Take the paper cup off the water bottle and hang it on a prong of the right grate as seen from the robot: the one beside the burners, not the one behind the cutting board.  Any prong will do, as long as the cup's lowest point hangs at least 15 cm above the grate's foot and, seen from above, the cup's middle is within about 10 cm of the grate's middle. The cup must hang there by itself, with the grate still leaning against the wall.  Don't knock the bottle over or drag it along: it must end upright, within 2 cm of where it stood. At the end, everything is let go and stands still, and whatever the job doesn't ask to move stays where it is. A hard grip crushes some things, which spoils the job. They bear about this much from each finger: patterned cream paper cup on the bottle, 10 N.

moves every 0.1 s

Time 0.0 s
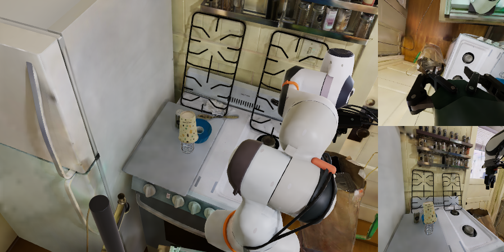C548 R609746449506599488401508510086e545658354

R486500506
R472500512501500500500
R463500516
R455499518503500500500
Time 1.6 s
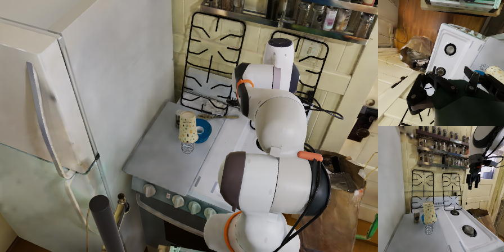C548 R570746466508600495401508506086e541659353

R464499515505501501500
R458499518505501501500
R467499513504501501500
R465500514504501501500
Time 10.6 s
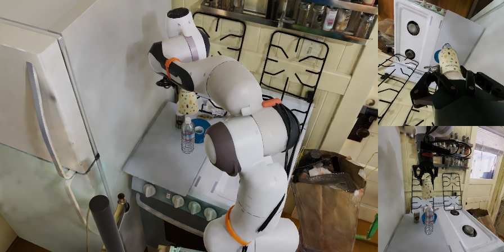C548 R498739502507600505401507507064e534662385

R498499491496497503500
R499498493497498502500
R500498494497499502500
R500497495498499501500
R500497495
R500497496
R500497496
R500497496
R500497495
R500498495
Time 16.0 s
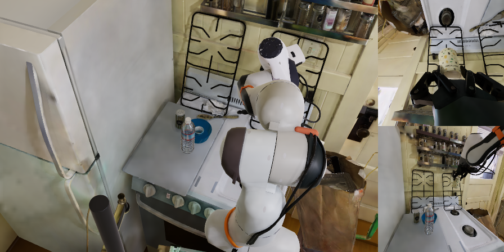C548 R587732514533580550414504550064e543658369

R506503519503500499500
R506502518503500499500
R506502517503499499500
R505502514503499499500
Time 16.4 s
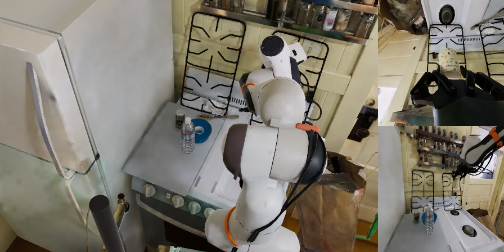C548 R589732516533580550414504551064e544659371

R503502512503499499500
R501502511503499499500
R500502510503499499500
R499502510503499499500
R499502509503499499500
R499502509503499499500
R499502509503499499500
R499502509503499499500
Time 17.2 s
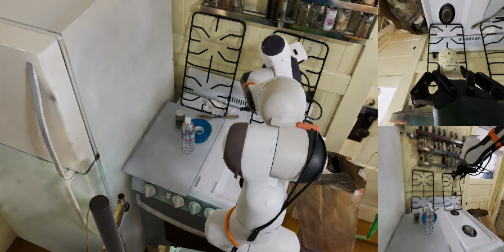C548 R589732517533580550414504551064e544659372

R499502509503499499500
R500503508
R499502505
R499501503
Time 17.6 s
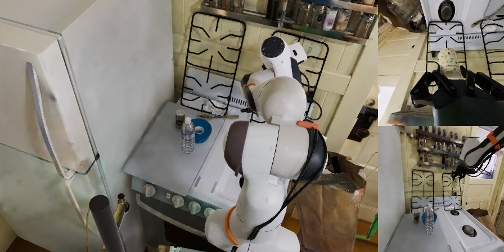C548 R590733519533579552414504550064e545659373

R499499502
R499498501
R499499501
hold
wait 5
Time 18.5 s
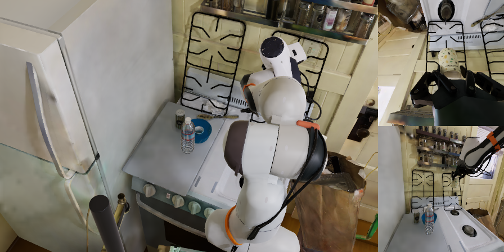C548 R589733519534578552414504550064e545659374

hold
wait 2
R502499505
R504498509500500499500
R505498513499500498500
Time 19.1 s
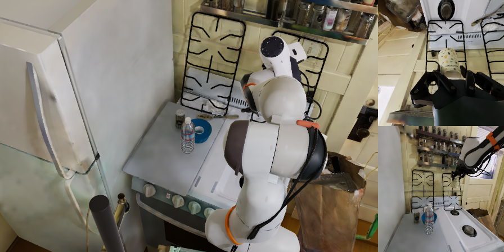C548 R590732520534578553414504550064e545659375

R506498514
R506499513
R506499512
R505500509
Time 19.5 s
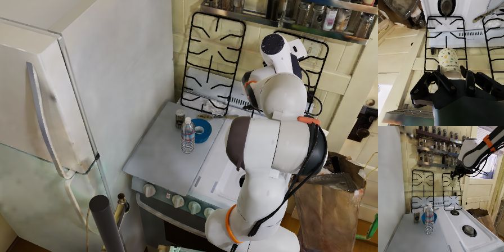C548 R591732524535577553413504550064e546660378

R504500508
R504503506
R503505504
R503508503
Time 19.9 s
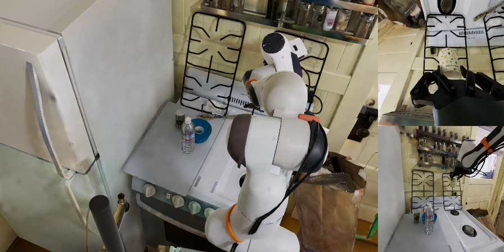C548 R592733526535578553413505550064e547660380

R503510502
R503512503
R504513504
R504515505
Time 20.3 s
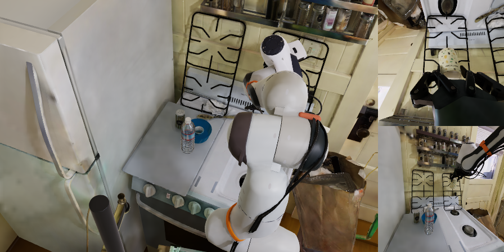C548 R593737527535578552414505550064e548661382

R504516506
R504516505
R504514505
R504511504
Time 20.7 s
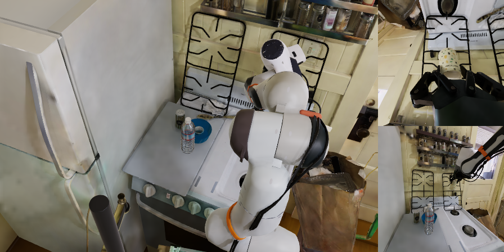C548 R594742528535578552414505550064e549662385

R503506503
R503505503
R503505503
R503507503
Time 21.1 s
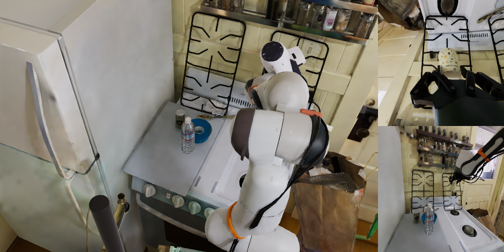C548 R594745529535578552414505550064e550662386

R504507503
R503505502
R503502502
R502500501
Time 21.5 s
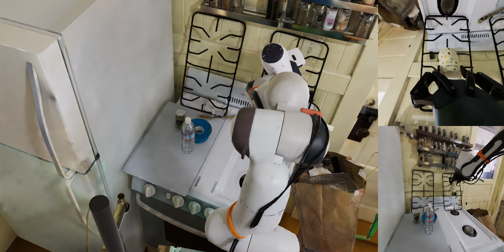C548 R595746529535578552414505550064e550663387

hold
hold
hold
hold
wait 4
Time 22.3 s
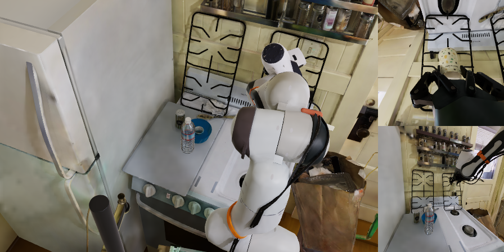C548 R595746529535578552414505550064e550663387

hold
hold
R499500500500500500522
R499500500500500500522
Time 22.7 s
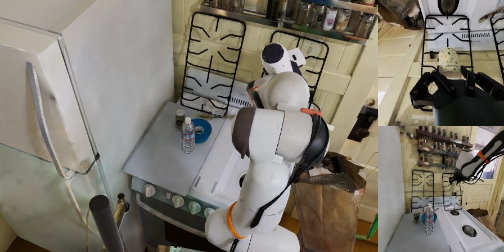C548 R595746529535578552414505550072e550663387

R499500500500501500519
R500499500500501500510
hold
R501498499
